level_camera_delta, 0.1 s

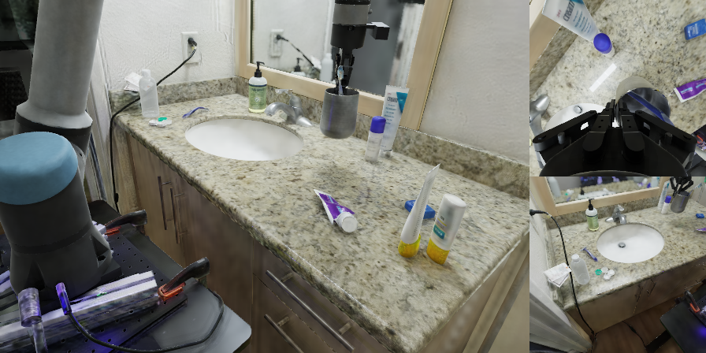R 190 192 815, 1 100 5, -12 5 -99, 5. Camera 379, 1 47 89, 100 -3 0

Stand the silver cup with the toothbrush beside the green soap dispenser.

R427487594500460500495
